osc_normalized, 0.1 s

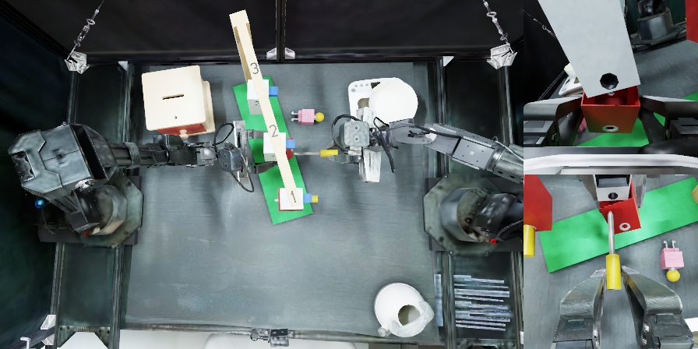R 135 -118 145, -1 71 -71, 100 0 -2, 15. L 154 3 95, 9 -99 -11, -95 -5 -32, 49. Camera 3 2 851, 11 5 -99, 1 -100 -5

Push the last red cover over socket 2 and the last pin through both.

[0.000, 0.000, 0.000, 0.000, 0.000, 0.000, 1.00, -0.003, 0.016, 0.000, 0.000, 0.000, 0.000, -0.18]
